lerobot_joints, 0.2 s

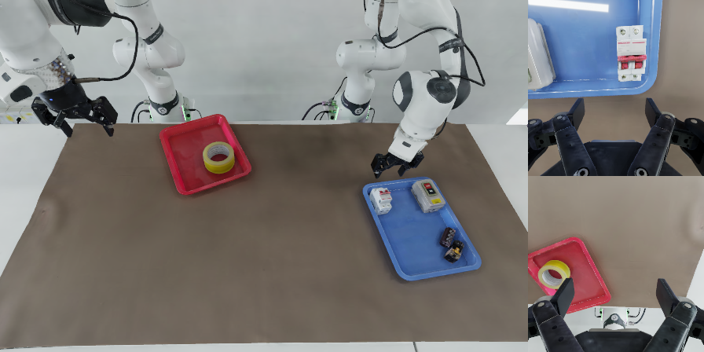R joints 0 1 0 -86 0 84 -1, 541 -403 365, -8 0 -100, 4 -100 0, 89. L joints -7 -9 1 -137 -1 128 -7, 467 401 102, -3 0 -100, 10 -99 0, 76. Camera 1043 -24 889, -59 3 -81, 2 100 2
{"right_j1.pos": 0.2, "right_j2.pos": 1.1, "right_j3.pos": -0.4, "right_j4.pos": -86.0, "right_j5.pos": -0.5, "right_j6.pos": 83.8, "right_j7.pos": -1.0, "right_grip.pos": 100, "left_j1.pos": -6.8, "left_j2.pos": -9.3, "left_j3.pos": 0.6, "left_j4.pos": -137.3, "left_j5.pos": -1.3, "left_j6.pos": 128.1, "left_j7.pos": -7.3, "left_grip.pos": 85}

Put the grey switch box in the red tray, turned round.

{"right_j1.pos": 0.2, "right_j2.pos": 1.1, "right_j3.pos": -0.4, "right_j4.pos": -86.0, "right_j5.pos": -0.5, "right_j6.pos": 83.8, "right_j7.pos": -1.0, "right_grip.pos": 100, "left_j1.pos": -2.1, "left_j2.pos": -6.3, "left_j3.pos": 6.2, "left_j4.pos": -134.2, "left_j5.pos": -0.4, "left_j6.pos": 129.2, "left_j7.pos": 0.4, "left_grip.pos": 94}
